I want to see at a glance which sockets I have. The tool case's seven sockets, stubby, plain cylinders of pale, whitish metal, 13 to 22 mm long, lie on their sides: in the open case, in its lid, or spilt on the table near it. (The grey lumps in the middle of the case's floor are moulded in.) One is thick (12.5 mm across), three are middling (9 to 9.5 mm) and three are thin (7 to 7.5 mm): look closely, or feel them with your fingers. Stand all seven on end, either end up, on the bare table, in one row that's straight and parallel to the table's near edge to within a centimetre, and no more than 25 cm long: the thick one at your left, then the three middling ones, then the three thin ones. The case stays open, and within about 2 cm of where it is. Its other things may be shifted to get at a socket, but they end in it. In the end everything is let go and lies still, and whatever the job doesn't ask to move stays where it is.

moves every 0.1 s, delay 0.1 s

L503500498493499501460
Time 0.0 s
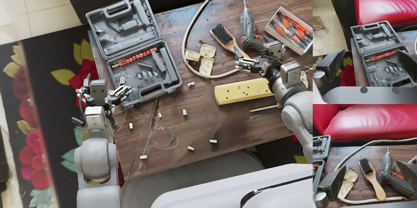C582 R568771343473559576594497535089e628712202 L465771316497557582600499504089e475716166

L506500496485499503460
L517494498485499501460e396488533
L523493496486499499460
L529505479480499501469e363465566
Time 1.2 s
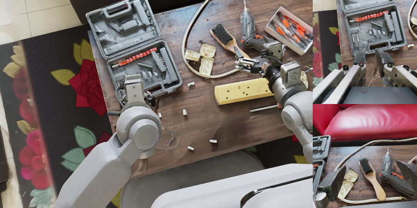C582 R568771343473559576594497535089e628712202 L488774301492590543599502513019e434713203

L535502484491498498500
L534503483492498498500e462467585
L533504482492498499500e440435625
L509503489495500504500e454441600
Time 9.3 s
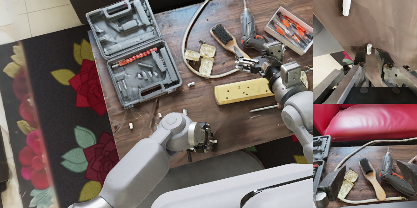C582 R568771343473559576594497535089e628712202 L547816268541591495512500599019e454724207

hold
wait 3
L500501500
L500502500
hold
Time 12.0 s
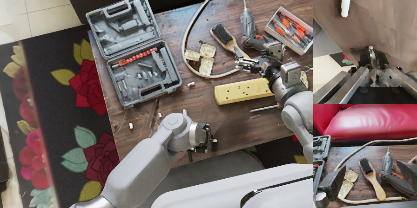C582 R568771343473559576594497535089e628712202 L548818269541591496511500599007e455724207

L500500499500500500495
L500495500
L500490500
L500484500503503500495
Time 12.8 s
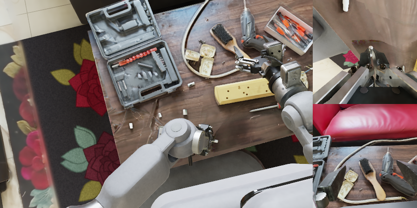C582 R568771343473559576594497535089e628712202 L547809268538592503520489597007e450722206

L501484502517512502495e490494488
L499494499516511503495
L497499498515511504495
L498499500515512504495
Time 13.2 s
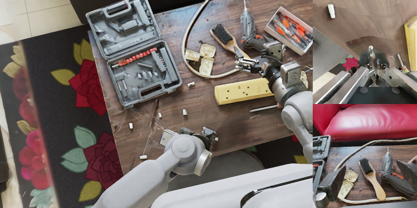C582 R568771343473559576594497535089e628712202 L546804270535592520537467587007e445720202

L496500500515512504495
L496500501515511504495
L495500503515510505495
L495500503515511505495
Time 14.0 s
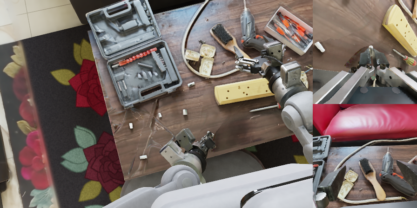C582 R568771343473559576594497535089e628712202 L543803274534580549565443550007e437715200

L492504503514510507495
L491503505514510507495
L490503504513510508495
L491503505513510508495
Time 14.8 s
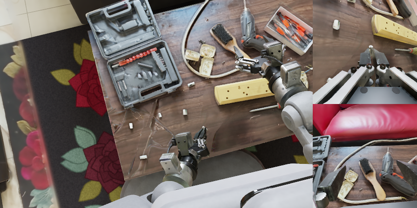C582 R568771343473559576594497535089e628712202 L539803278536563568585447504007e433712201

L490504505512510509495
L491502506512510509495
L491503505512510509495
L492503505511510509495
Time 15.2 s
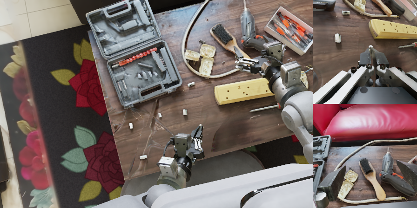C582 R568771343473559576594497535089e628712202 L536803280540554574590460481007e431711203

L491503505511511510495
L492502505511511510495
L493504504511511509495e497497502
L493509503511511509495e499500502
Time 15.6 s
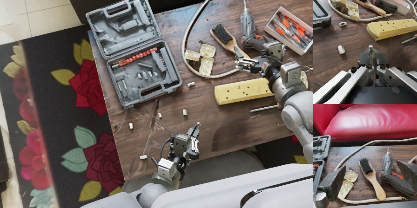C582 R568771343473559576594497535089e628712202 L535803282545548575589474463007e430710205

L491514505510510510495
L493518505510510510495
L497517504509510508495
L497514502506507506495
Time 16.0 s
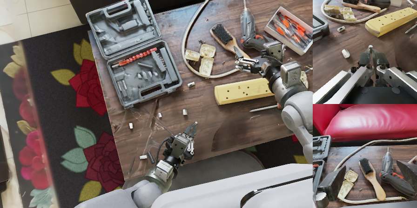C582 R568771343473559576594497535089e628712202 L533808283551543575585492447007e431711207

L496511502505506505495
L499509502505506504495
L498507502503504503495
L499506502
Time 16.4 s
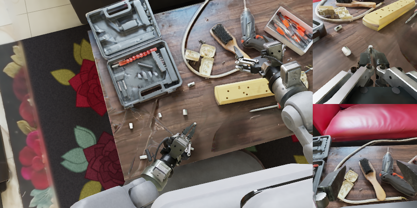C582 R568771343473559576594497535089e628712202 L532812283554541573580501440007e432712209

L500506502
L500506502
L499505501e505503495
L500504501e505503494
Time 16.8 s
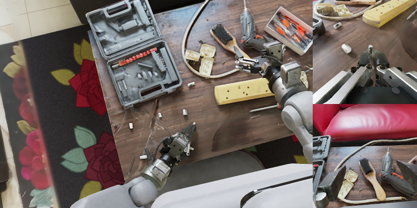C582 R568771343473559576594497535089e628712202 L532814283555541573579502439007e433713209

L499504502
L499504503
L499502503
L498502502
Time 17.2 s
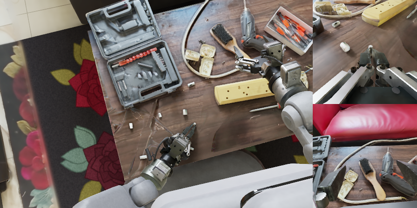C582 R568771343473559576594497535089e628712202 L533815283555541573579502439007e434714208

L498502501
L498502501
L498502501
L498502501
L498502501
L498502501
L498502501500500501514
L498502500500500501512
L498502500500500500509
L500498501
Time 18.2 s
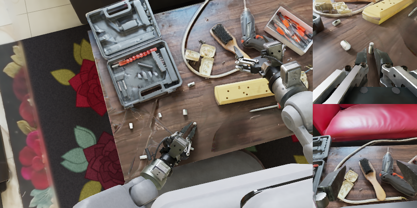C582 R568771343473559576594497535089e628712202 L532816283555541573579503439016e435714208

hold
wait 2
L500494501
L500489501
L499484500497497500500
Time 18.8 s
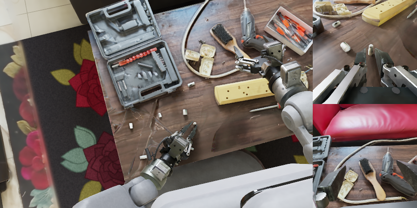C582 R568771343473559576594497535089e628712202 L532815283555541573579502439017e434713208

L499480501494495499500
L502476500490492496500
L502476498487489495500
L503481495487488495500
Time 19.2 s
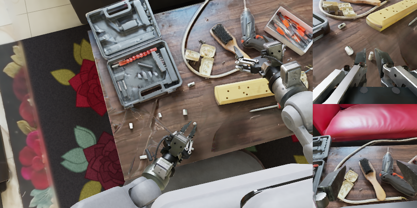C582 R568771343473559576594497535089e628712202 L531808283548550572586492449017e430710205

L504487494487488495500
L501494492486488495500
L500496493486488495500e503500485
L499497492486488496500e504501485
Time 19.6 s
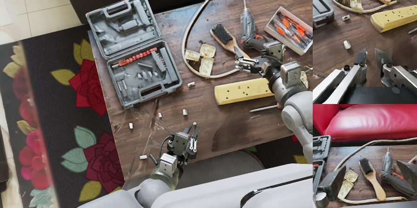C582 R568771343473559576594497535089e628712202 L531805280540560569591479465017e429709202

L499497491486488496500
L502496491486488495500
L501496491486488495500
L501496491486488495500
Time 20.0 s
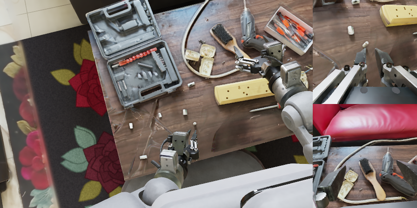C582 R568771343473559576594497535089e628712202 L530805276532572561594469488017e430709197

L500497490486488495500
L501497490487488495500
L500497490486488496500
L501497491486488496500
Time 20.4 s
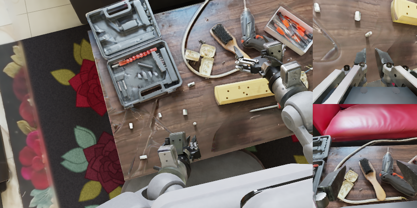C582 R568771343473559576594497535089e628712202 L529805270526584548592463515017e433710194

L501497493487488496500e511505490
L500498492486488495500e511505489
L499498491486488495500
L498498494486488496500
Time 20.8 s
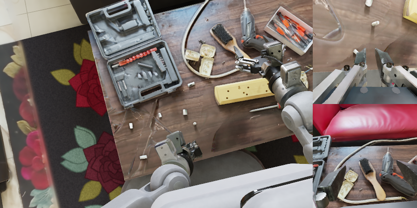C582 R568771343473559576594497535089e628712202 L529805266525590536586462535017e436712192

L499498494486488496500
L499498497487488496500
L499499497486487496500
L499499498486487496500
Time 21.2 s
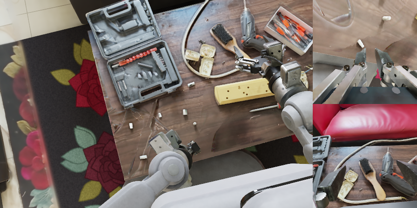C582 R568771343473559576594497535089e628712202 L529804263525594521576467556017e439714191

L498500500486488497500
L498501501486488497500
L498501505487487496500
L497506505486487496500
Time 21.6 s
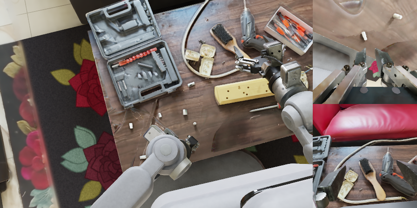C582 R568771343473559576594497535089e628712202 L530804261529596505563477574017e444717193

L497510504486488497500
L497512504488490498500
L497511503491492499500
L497510503493493499500
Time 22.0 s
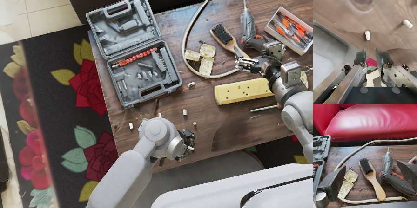C582 R568771343473559576594497535089e628712202 L529807262533594492550489586017e449720196

L498508502494494498500
L498508502493494498500e497501512
L498508502492493498500e496501515
L496507502495496500500
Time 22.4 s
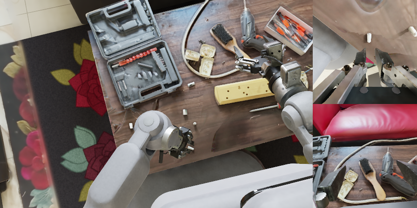C582 R568771343473559576594497535089e628712202 L530809262538592486541497591017e450721198

L497505499
hold
hold
hold
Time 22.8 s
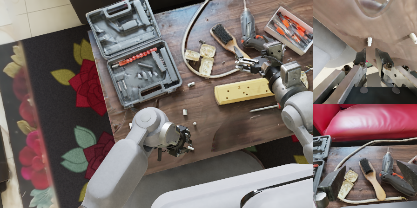C582 R568771343473559576594497535089e628712202 L529811263538591485539499592017e449721200

L501503499
L502506499499501500500
L502507499
L501507500e494499509
L500508500e492497509
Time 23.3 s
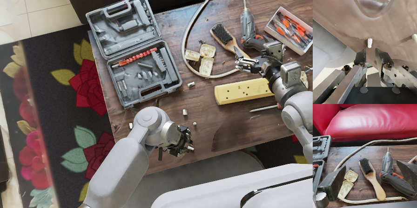C582 R568771343473559576594497535089e628712202 L530813262539591484539500592017e450722202

L497507500
L498507499
L498507499
L499506499
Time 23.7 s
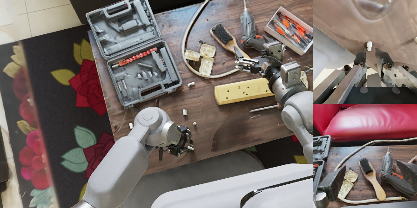C582 R568771343473559576594497535089e628712202 L529815262538591484539500592017e448721204

L500505500e495498506
L501505500e494498507
L497505500
L497503499
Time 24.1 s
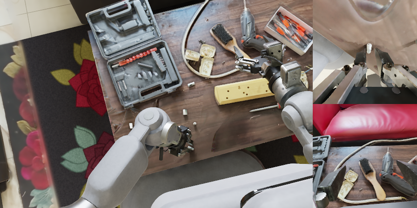C582 R568771343473559576594497535089e628712202 L530817262538591484539500592017e447721205

L498502499
hold
L498501499
L498501499
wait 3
L499501499500501500493
L499501499500501500493
L500501500500500501485
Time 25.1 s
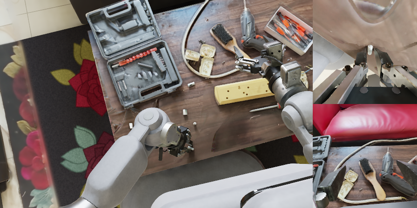C582 R568771343473559576594497535089e628712202 L530818262538591483540500592014e447721205

L500500501500500500489
L501500502501500500495
L501500502501500500495
L501500501500500500495
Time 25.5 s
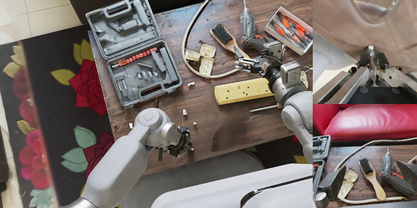C582 R568771343473559576594497535089e628712202 L529818262538591483540500592007e447721205

L500494500
L500489500
L501482501504502500495
L501479502507505501495
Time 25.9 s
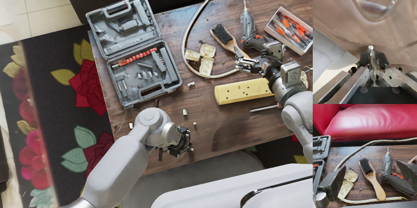C582 R568771343473559576594497535089e628712202 L529816262537591484541500591007e446720205

L503473499510509501495e482490499
L505469497513512501495e479488498
L503475499515513502495
L505483499515513501495
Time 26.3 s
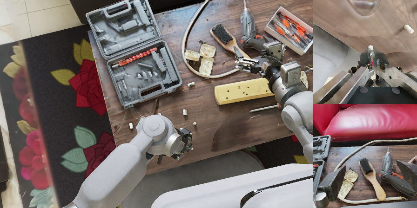C582 R568771343473559576594497535089e628712202 L528807263532594494552488585007e440717204

L505492496514513501495
L504496494513513502495
L504498494513513502495
L504498496513513502495
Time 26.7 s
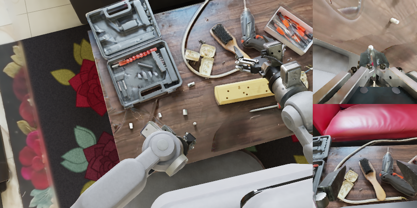C582 R568771343473559576594497535089e628712202 L528804264529595509566473570007e435714202

L502499496513513502495
L503498498513513501495
L501499498513513502495
L501499500513513502495
